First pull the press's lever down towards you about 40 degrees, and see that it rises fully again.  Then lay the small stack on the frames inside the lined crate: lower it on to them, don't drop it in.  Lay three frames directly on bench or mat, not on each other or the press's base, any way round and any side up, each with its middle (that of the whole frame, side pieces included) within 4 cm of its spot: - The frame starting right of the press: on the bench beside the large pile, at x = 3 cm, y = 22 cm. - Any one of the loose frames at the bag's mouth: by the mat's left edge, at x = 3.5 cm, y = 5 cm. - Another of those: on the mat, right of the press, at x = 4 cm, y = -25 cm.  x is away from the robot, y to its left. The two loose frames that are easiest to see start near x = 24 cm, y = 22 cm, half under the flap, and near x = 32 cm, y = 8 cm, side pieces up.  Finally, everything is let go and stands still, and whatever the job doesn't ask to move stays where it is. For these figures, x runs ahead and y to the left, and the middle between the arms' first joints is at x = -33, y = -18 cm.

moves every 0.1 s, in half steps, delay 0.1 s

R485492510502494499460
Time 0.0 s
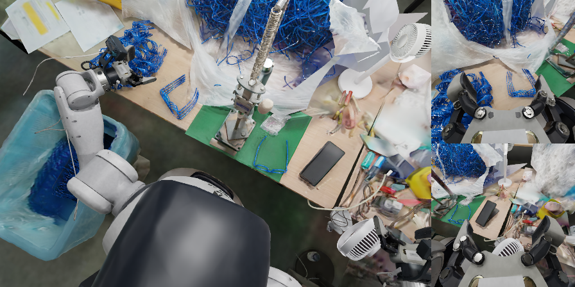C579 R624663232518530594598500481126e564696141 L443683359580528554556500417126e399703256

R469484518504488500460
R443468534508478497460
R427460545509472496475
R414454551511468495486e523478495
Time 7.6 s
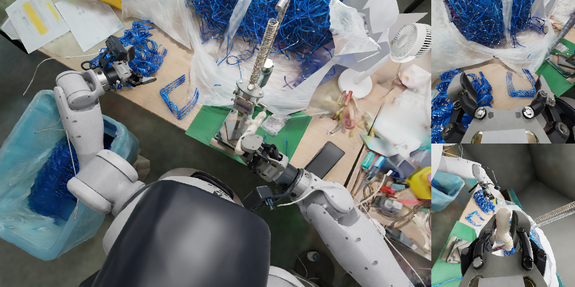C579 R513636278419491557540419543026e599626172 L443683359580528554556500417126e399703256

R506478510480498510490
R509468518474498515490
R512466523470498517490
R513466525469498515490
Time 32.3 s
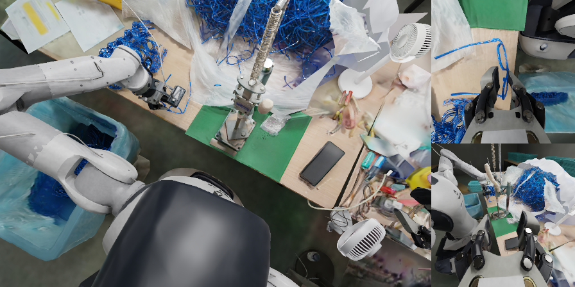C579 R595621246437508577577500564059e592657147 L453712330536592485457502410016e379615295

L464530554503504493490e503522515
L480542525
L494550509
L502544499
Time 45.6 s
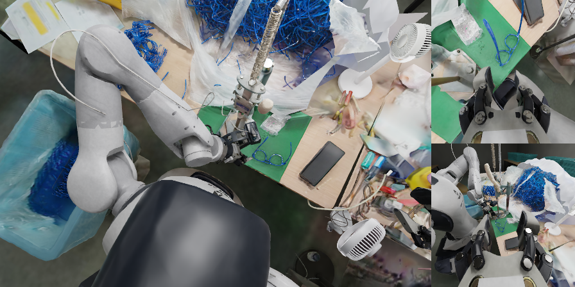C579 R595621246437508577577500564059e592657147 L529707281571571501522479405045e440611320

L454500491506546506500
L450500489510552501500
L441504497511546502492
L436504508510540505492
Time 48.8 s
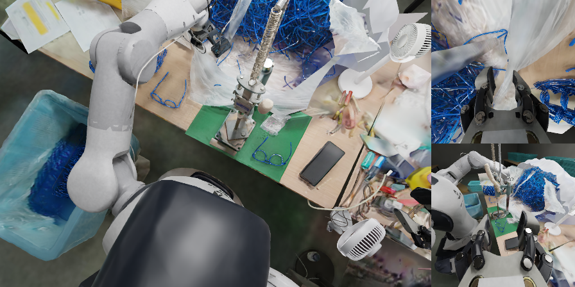C579 R595621246437508577577500564059e592657147 L490709391513599509423516438037e450616320

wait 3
L497516499
L497534499
L495550496
L497554495
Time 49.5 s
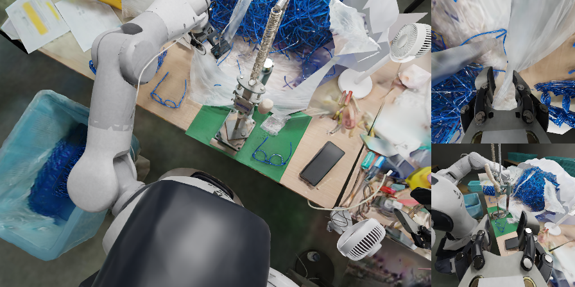C579 R595621246437508577577500564059e592657147 L490712391513599509423516438037e450617321

L498550497e520526501
L497546499e523526502
L492538503
L494534502
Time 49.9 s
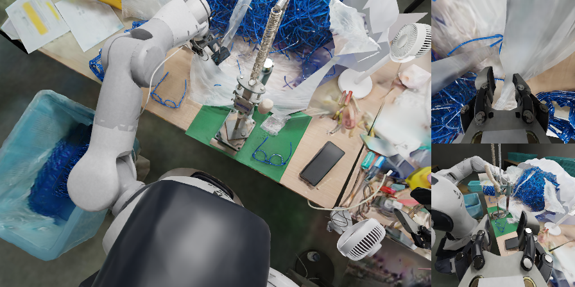C579 R595621246437508577577500564059e592657147 L490721391513599509423516438037e453622322

L498520501500498500464
L500508500500498500464
L500502500500500500476
L500502500500500500492
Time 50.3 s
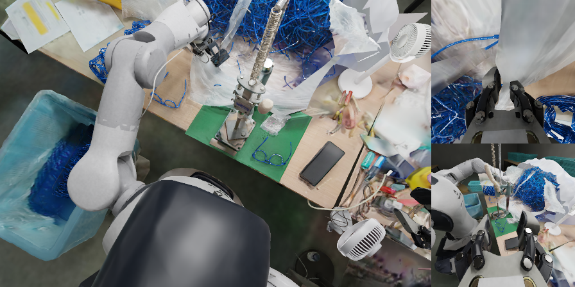C579 R595621246437508577577500564059e592657147 L490725391513599509423516438009e453624322

L500502500500500500492
L499502498500500500492
hold
hold
hold
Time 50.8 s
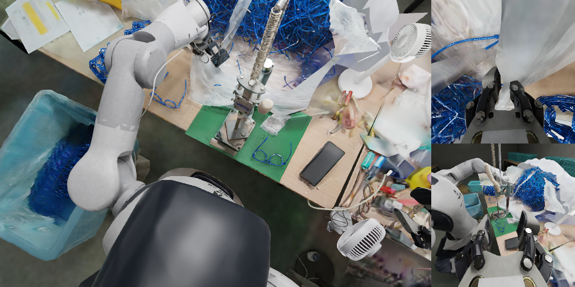C579 R595621246437508577577500564059e592657147 L490725391513599509423516438009e453624322

hold
L487498509
L471494518
L459492517
L455490508
L453488478
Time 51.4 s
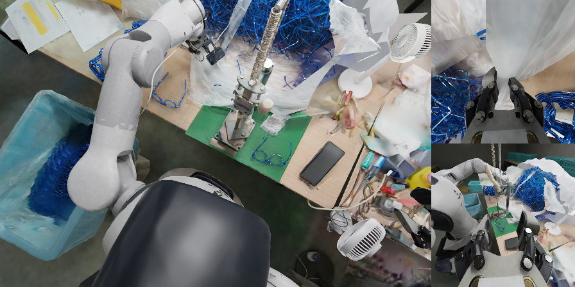C579 R595621246437508577577500564059e592657147 L485724393513599509423516438009e451623322

L451484458
L461472451e473430480
L471460459e479436478
L476444470
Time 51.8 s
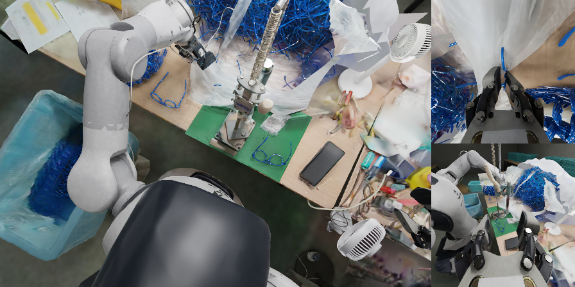C579 R595621246437508577577500564059e592657147 L477720385513599509423516438009e445612320

L483434470
L489442479
L490458485
L493480493
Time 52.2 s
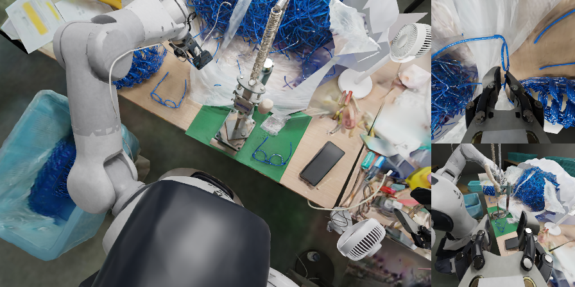C579 R595621246437508577577500564059e592657147 L474710380514599509423516438009e441602315

L494492499
L497500502
L497500502
L497500502
L497500502
L497500502
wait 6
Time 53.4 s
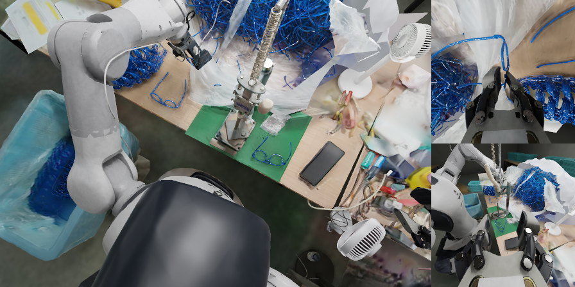C579 R595621246437508577577500564059e592657147 L473708380513599509423516438009e440600314

L501500480498498501493
L505500459497496502493
L511500421495494503493
L515498398494492506493
L517500379493492507493
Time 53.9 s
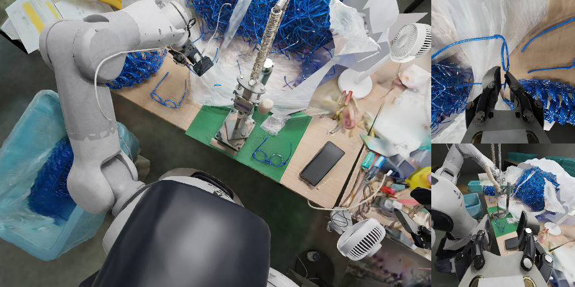C579 R595621246437508577577500564059e592657147 L474709370511599508426513434009e440596311

L518500377493492507493
L518500377492492505493
L517498379492492505493
L517500379493492507493
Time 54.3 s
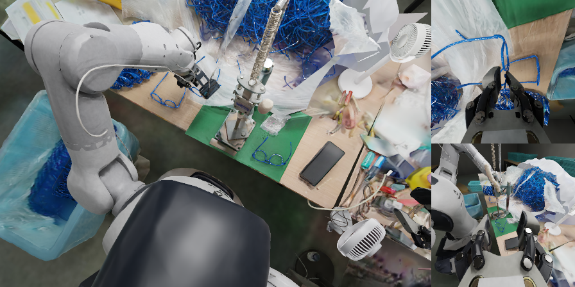C579 R595621246437508577577500564059e592657147 L477709346506600503432506427009e442587302

L517500379493492507493
L513504391494494506493
L510508408496496505493
L506526439
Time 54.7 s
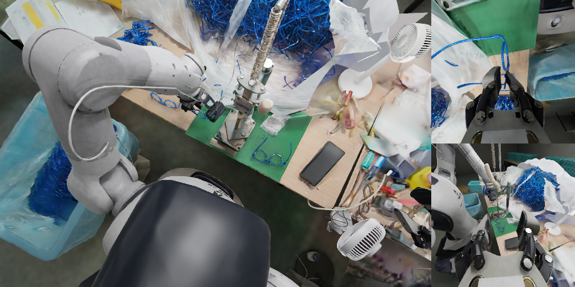C579 R595621246437508577577500564059e592657147 L480710324502600498437500423009e448582295

L505544463499500503493
L501554483
L501558490e520536539
L501548497e513532535
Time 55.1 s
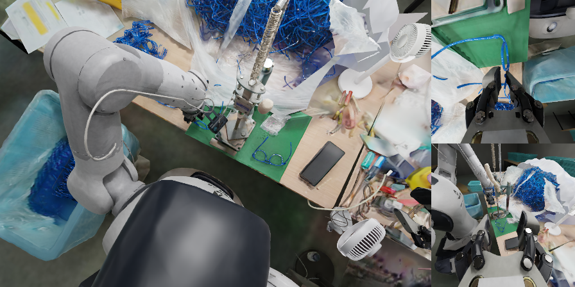C579 R595621246437508577577500564059e592657147 L481718318500600498437498422009e453584296

L502538496
L502518499499500498528
L502506499499500498528
L500500500500500500522
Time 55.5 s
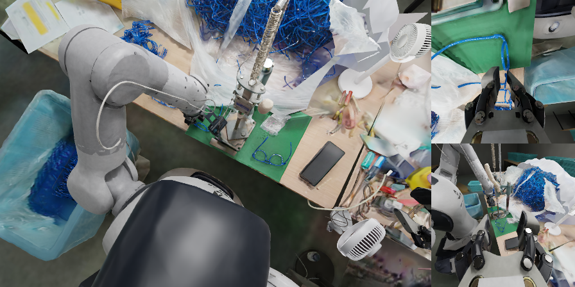C579 R595621246437508577577500564059e592657147 L481723318500600498437498422022e454588300

L500500500500500500505
hold
hold
hold
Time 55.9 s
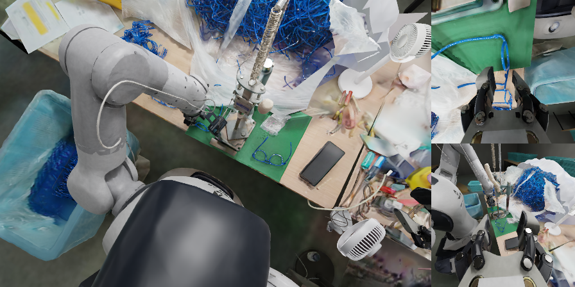C579 R595621246437508577577500564059e592657147 L480723318500600497437498422035e454588300

L500484500
L500468500
L498440501
L497420502
L495416503
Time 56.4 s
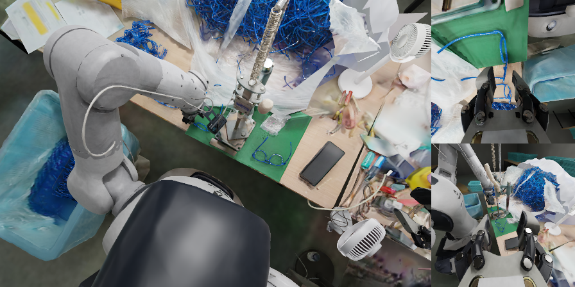C579 R595621246437508577577500564059e592657147 L480715318499600497437497422035e451583295

L492424503
L492446503
L495462503
L497480499
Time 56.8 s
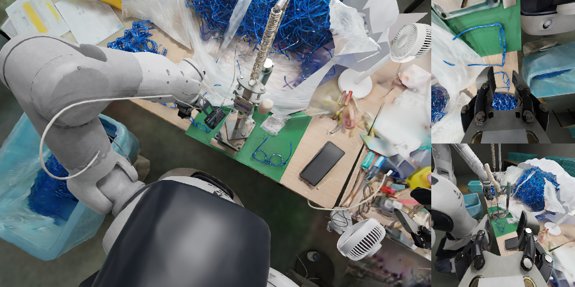C579 R595621246437508577577500564059e592657147 L478702318500600498437498422035e443577288

L500492500
hold
hold
hold
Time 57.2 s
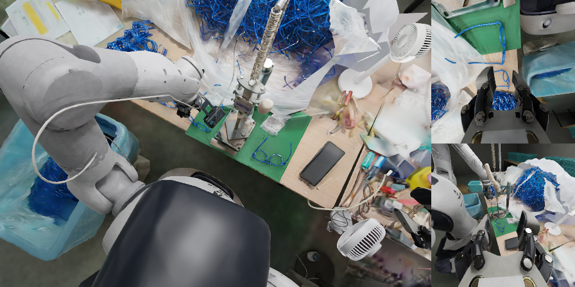C579 R595621246437508577577500564059e592657147 L478701318500600498437498422035e442576286

hold
hold
hold
hold
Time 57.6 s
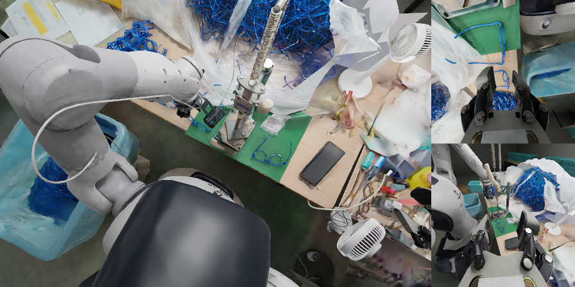C579 R595621246437508577577500564059e592657147 L478701318500600498437498422035e442576286

hold
hold
hold
hold
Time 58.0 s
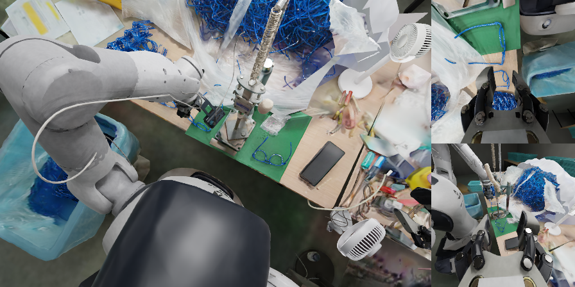C579 R595621246437508577577500564059e592657147 L478701318500600498437498422035e442576286

hold
hold
hold
hold
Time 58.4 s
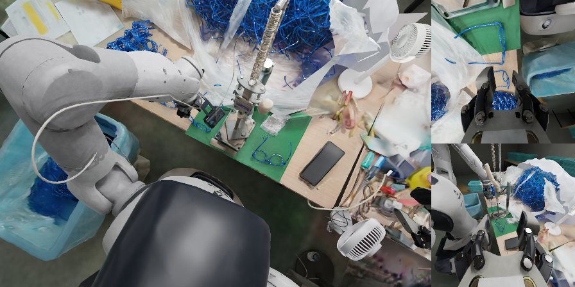C579 R595621246437508577577500564059e592657147 L478701318500600498437498422035e442576286

done
